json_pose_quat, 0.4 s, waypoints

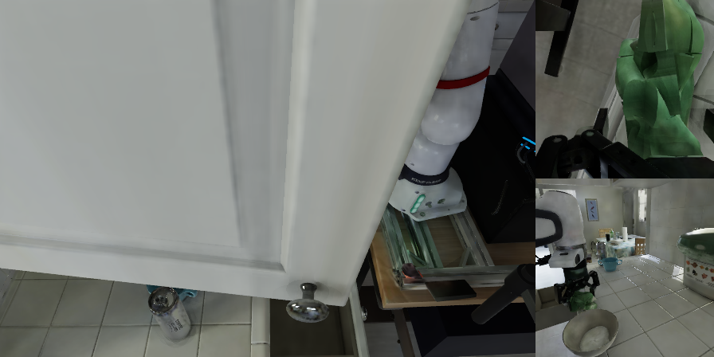R 407 -32 15, 0 1 -100, 94 33 0, 84. Camera 422 614 819, -3 -66 -75, -100 4 0
{"arm": {"position": [0.407, -0.032, 0.015], "rotation": [0.002, -0.579, -0.815, -0.005], "gripper": 0.084}}

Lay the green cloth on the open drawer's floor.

{"arm": {"position": [0.412, -0.032, 0.012], "rotation": [0.003, -0.579, -0.815, 0.001], "gripper": 0.031}}
